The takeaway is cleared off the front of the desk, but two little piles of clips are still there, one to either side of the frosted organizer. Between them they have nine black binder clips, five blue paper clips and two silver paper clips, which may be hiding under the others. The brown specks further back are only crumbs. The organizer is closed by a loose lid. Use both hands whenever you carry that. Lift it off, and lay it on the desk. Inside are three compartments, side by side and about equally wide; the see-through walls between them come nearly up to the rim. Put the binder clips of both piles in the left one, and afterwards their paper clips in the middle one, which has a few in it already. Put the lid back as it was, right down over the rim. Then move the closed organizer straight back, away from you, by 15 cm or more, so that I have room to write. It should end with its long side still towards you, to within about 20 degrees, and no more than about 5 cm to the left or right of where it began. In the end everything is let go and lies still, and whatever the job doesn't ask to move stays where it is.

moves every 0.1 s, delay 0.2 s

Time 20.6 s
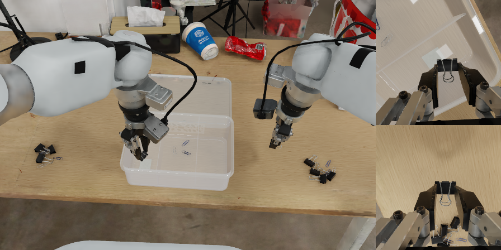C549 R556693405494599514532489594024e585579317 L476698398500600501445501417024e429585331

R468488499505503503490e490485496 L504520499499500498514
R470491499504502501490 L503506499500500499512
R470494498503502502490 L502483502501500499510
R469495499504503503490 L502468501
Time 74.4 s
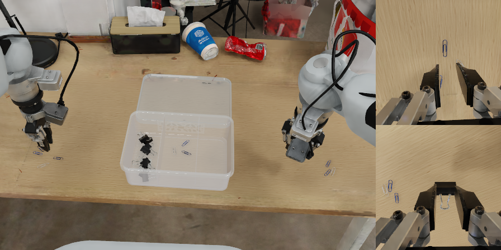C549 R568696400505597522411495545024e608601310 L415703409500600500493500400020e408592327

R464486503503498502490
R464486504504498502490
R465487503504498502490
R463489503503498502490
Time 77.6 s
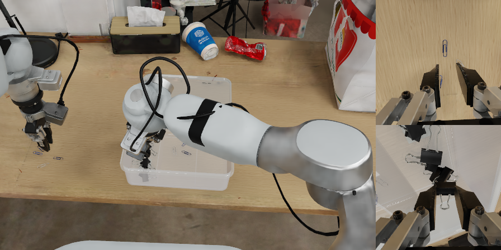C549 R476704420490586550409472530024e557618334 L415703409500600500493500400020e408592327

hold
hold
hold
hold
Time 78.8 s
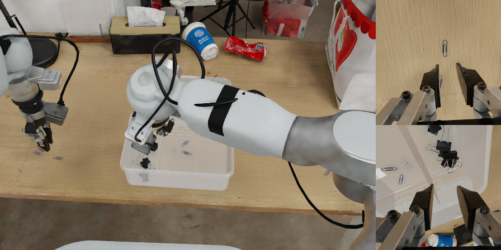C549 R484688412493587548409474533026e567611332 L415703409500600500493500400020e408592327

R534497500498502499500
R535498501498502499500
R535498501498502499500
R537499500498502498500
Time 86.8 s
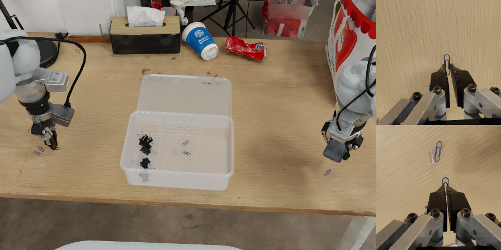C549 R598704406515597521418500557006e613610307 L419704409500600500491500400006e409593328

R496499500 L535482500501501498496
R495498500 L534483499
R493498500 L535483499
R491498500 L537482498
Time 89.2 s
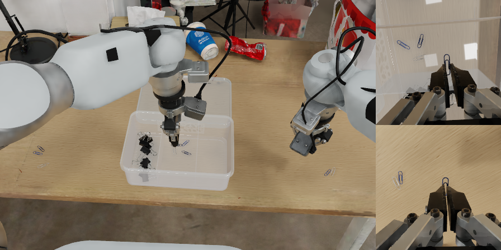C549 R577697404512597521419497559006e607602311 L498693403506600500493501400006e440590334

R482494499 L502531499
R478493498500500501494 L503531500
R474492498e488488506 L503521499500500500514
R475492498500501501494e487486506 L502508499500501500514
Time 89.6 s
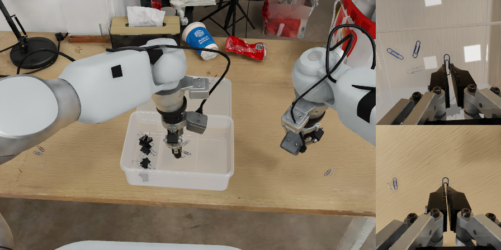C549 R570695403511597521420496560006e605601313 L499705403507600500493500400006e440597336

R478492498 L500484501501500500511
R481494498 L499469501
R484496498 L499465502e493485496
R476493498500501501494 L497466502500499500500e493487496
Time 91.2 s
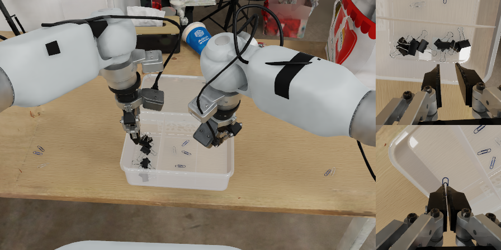C549 R521686400504598521425490565006e581591324 L472687402505600500509499400018e421586329

R463500497 L463500499501496501500
R464501497500501501494 L465501498500495501500
R469510498500501502494 L465505498500495501500
R474520500500502502494 L465507499500495501500e491496494
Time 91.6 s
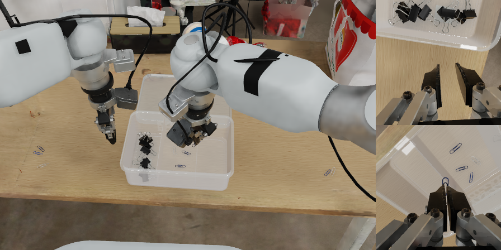C549 R507686399504598521426489566006e571591327 L458687403504600500516500401018e415583326

R478524501 L466509499500496501500e493496494
R486528502 L464509499500496502500
R497533505 L464510499500495501500
R503535506500501500494 L466511499500495501500
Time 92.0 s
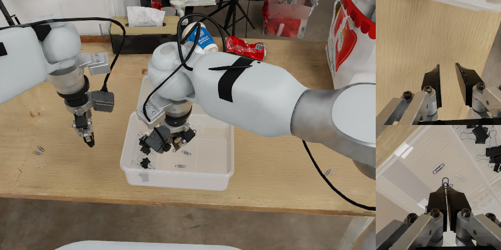C549 R496692400502598521427487567006e564595330 L444690403503600500522500403018e410583324

R502531504e499525505 L466512499500495501500
R501527503e499525505 L465512499500495501500
R499524502 L465512499500495501500
R500514502499501500514 L465512499500495501500e494503498
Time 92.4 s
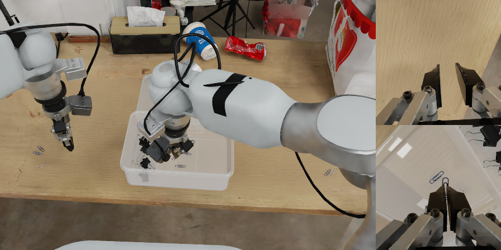C549 R497704402502598522427486567006e563603332 L431695402502600500529500404018e405585322

R500505500500500500512 L465512499500495501500e495504499
R500501500500500500510 L466510500500495502500
R501487497 L470510500500495501500
R501472496e508491498 L473510500500496501500
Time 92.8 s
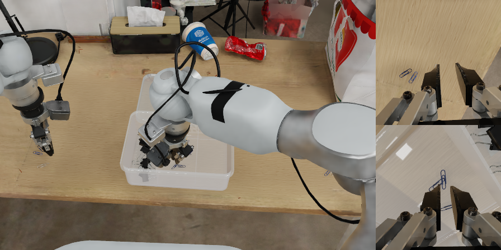C549 R496708402501598521428486568016e563606333 L417699402501600500536500407018e401587321

R499468497e508490497 L476508499500497501500
R500468496 L487504500
R504467494 L496501501
R505466496500500500500
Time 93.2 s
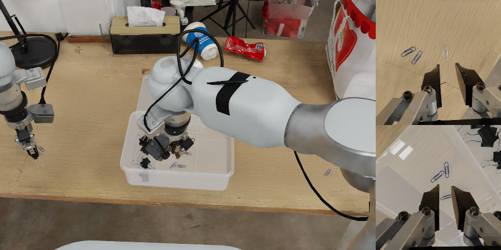C549 R497699400502598521428487568017e565603332 L408703403500600500541500409018e399589320

R517478498499500499500
R529488500 Le507495502
R533493501498501499500 Le508494503
R534497501 L498498501
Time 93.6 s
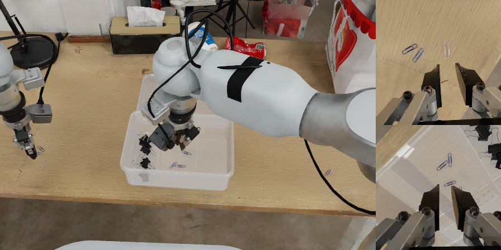C549 R501688399502598520428487568017e569597330 L408703403500600500541500409018e399589320

R535500502e520490492 L500498501
R537501502499500499500e520489491
R537500502
R537501502498500499500
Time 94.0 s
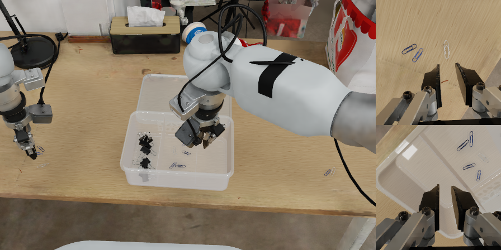C549 R515687399502598518428489568017e578595326 L407703403499600500540500409018e400588321

R536502502
R536501502
R538501502499501499500e515491490 Le507496502
R536502502e512490491 Le507495502
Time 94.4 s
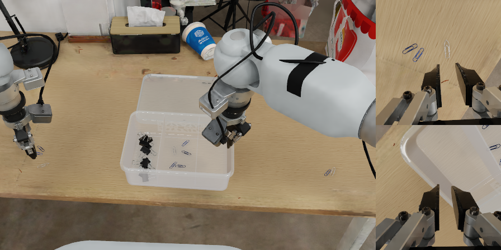C549 R529687399503599516428491568017e586594323 L407703403499600500541500409018e400588321

R537503503499500498500 L498500499
R538506503498500499500
R537507503
R537510502499502499500
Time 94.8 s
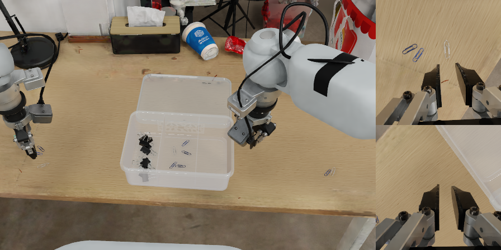C549 R542687399503599514427493568017e592592319 L407703403499600500540500409018e402587321

R537512501498501499500e510500494
R535513502e508500495
R537510503
R538510503499501499500 Le506497502
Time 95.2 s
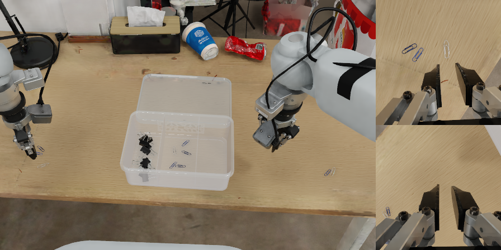C549 R556691399504599512427494568017e597593316 L407703403499600500541500409018e402587321

R536511502 Le506497502
R536512502498501498500 L498500500
R537513501
R536512502
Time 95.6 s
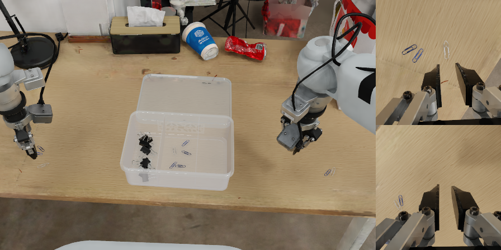C549 R569694400504599511427496568017e601594314 L407703403499600500540500409018e403586322

R536512501498501499500
R532511501
R528510501
R523508501
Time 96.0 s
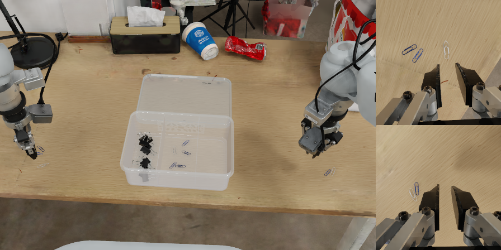C549 R582698400505599509427498568017e604597312 L407703403500600500541500409018e403586322

R518507501
R516506500499501499500
R514505500e498500502 Le506497502
R512504500 Le506497502
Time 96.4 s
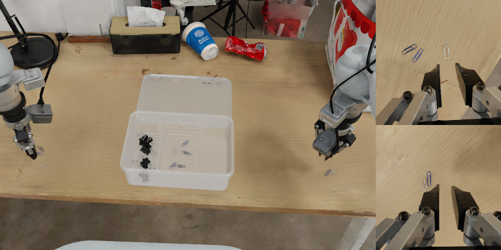C549 R590700400506599508427498569017e606599311 L407703403500600500541500409018e404586322

R509503501 L498499500
R508502501
R509503501499500500500
R510504500
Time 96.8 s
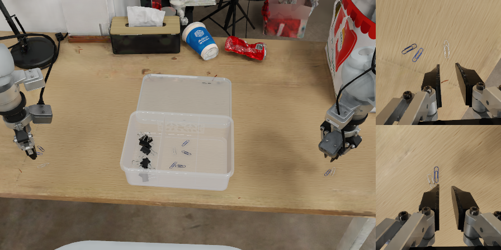C549 R594702400506600508428499569017e606599312 L407703403499600500540500408018e405585322

R507503500
R503502499
R502502499
R502502499
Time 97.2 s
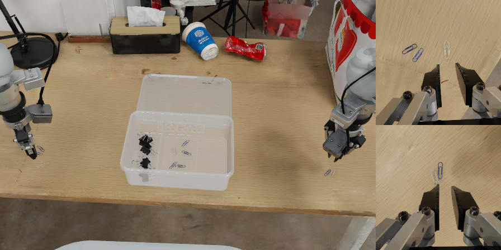C549 R596702400505600507428499569017e606599312 L407703403499600500541500409018e405585322

R502502499
R502502499
R502502499
hold
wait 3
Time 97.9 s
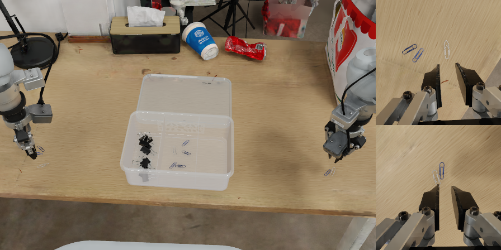C549 R596703400506600507428500569017e606600312 L407703403499600500541500409018e405585322

R498508497 L503508501
R495516493 L506517502
R494522491 L507523500499499500500
R495523493 L506523500
R497520495 L503520501
R498517496 L501517500
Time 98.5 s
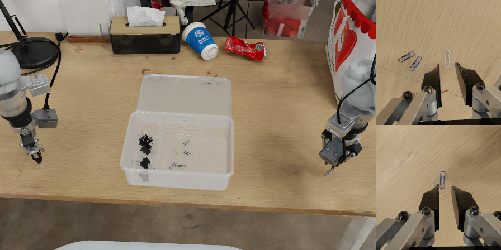C549 R595709398506600507428499569017e606601312 L409709403499600500541500409018e406588324

R498511498 L500512500
R499508499 L501508500
R499504501 L501506500
R499505500 L501506500
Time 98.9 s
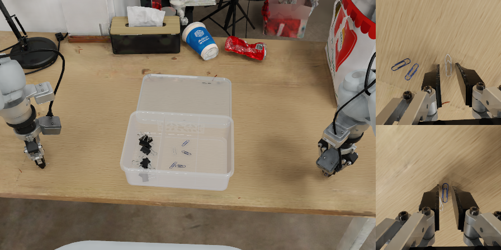C549 R595714397506600507428499569017e606604312 L410714403499600500541500409018e406591326

R498505499499499499482 L501505499500500499482
R498505498499499499482 L501505498500500499482
R500504497499499499490e502506499 L500505498499500500490
R500504497499500500494e503506498 L500504497499500500495
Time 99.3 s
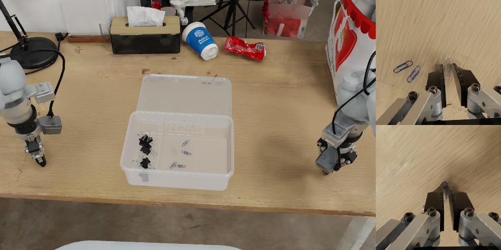C549 R594714398506600507428499569008e606604313 L410714404500600501541501409009e406592326

R500504497499500501494 L500505497499500500495
R500504497499500500494 L500504497500500500495
R500496497 L500497497
R500489497 L500489497
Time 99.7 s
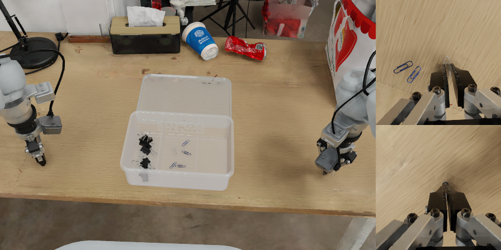C549 R594715398506600507427499569006e606605312 L410714404500600501541501409006e406592326

R499475499 L499476498
R498464501 L498466500
R497474502 L498477500
R496489502 L498492500
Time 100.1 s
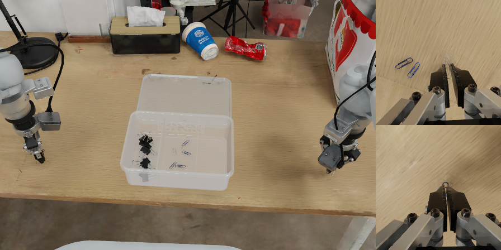C549 R595709397507600505428501569006e607603311 L410708403500600500541500409006e406589325

R497499499 L498502497
R498499500 L498502497
R498499500 L498502497
L498502498
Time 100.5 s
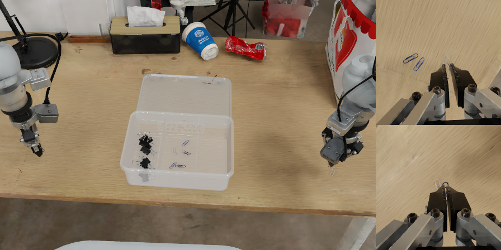C549 R595705397507600506428501569006e607601310 L410704404500600501541501409006e406586323

hold
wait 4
R499499500 L513494501500502500495
R498499500 L527488503500505500495
R497499501 L534485504501507500495
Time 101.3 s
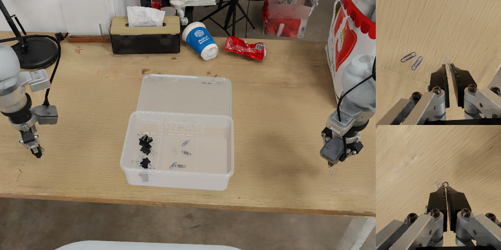C549 R594704397506600506427500569006e607601310 L410704403500600500541500409006e406585323

R496499501 L535485504502507500495
R495499501 L535486503502507500495
R496499500 L537485504501508500495
R495498500501500500494 L536484504501508501495
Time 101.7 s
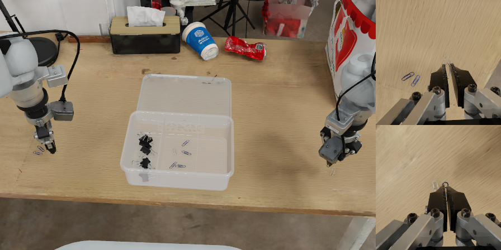C549 R593704397506600506427500569006e607600311 L422700404500600501534502406006e410582323

R494498501 L537484504501508500495
R494498501 L537484503502508500495
R494498500 L536485503502507500495
R492497500 L537485503501508500495
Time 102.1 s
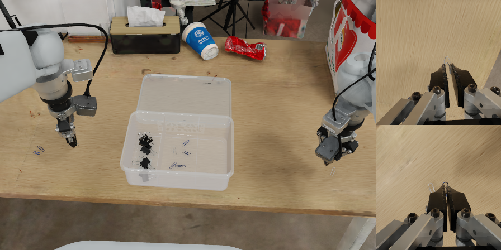C549 R591703397506600507427500569006e607600311 L435694405499600503524503403006e416578324

R492497501501500500494 L536485503501508500495
R492498501 L537487505502507500495
R492498501 L538489505502507500495
R492497501 L538491504501508500495
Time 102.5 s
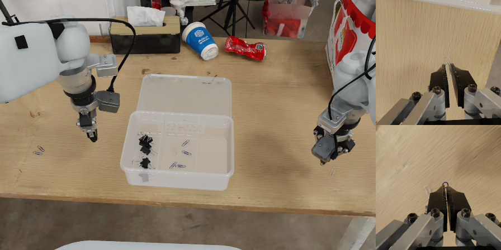C549 R589703397506600507428499569006e607599311 L449689405499600504514504401006e423575324

R491497501501499500495 L538493504501508500495e511504505
R491497501 L538496505502507500495e510507506
R491497500e496492501 L541500503501507499495
R490497501501500500495e495492501 L540500503501507500495
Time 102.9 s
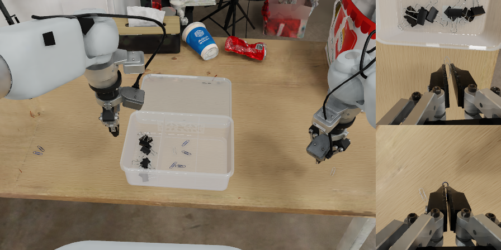C549 R586702398506599508427499569006e606598311 L463686406499600506504506400006e429575326

R491497501 L539499503501507500495
R492498500 L538498503501508500495e513510507
R491497500501500500495 L538498504502508500495e512513508
R489497500 L542499503501507499495
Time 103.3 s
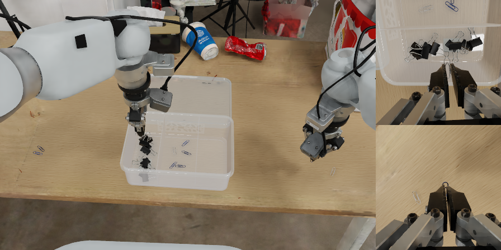C549 R582700398506599509427498569006e605596311 L478686407499600508494508400006e436577328

R489496500 L541500503501507500495
R488496501 L535510505501507500495
R487496501501500500495 L530520505501508500495e511524511
R488496501 L523522503501507500495e505526511
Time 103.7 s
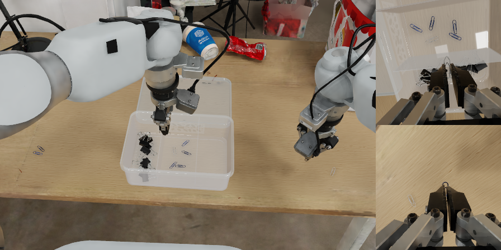C549 R578699398506599510427497569006e604595312 L492686408500600509485509402006e443582331

R488496500 L517527500500504498495
R486496501501500500494 L508532502
R487496501 L503532501500502500495
R485495501502500500494 L502531501e497528508
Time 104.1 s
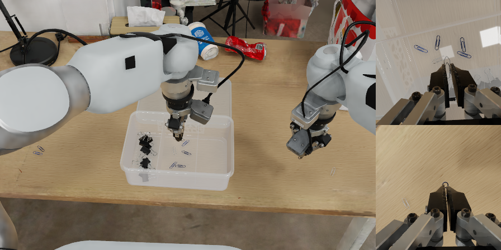C549 R574697399506599511428496569006e603594313 L499696409501599511477511403006e445590334

R483494501 L501531503e495531508
R479493500 L505521498499500498514
R479493501501499501494 L504507499499500499513
R482494501 L502483500500500500510
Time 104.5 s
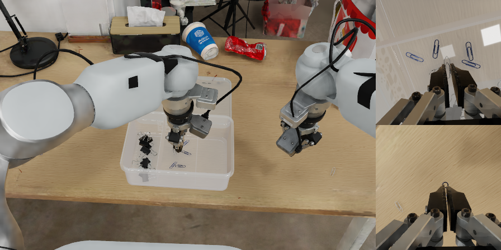C549 R567695399506599513428495569006e601593313 L499708410500599511475511404007e445599337

R484495501502500500494e492491502 L502469498
R486496501e492491502 L503465499e489487496
R487496500 L500465499e487489496
R488496500 L501465496
